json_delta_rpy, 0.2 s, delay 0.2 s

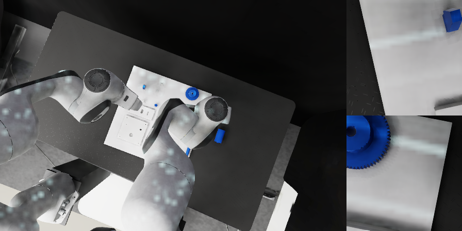R 535 -223 75, 2 2 -100, 19 -98 -2, 11. L 488 114 88, 0 2 -100, -22 -98 -2, 38. Camera 448 -132 910, 4 2 -100, 35 -94 0

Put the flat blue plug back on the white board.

{"right": {"position": {"x": 0.9, "y": 1.4, "z": -11.3}, "rotation": {"roll": -0.1, "pitch": 0.1, "yaw": -0.4}, "grip": 0.00}, "left": {"position": {"x": 3.9, "y": 25.0, "z": -1.5}, "rotation": {"roll": 0.3, "pitch": 0.1, "yaw": 2.8}}}
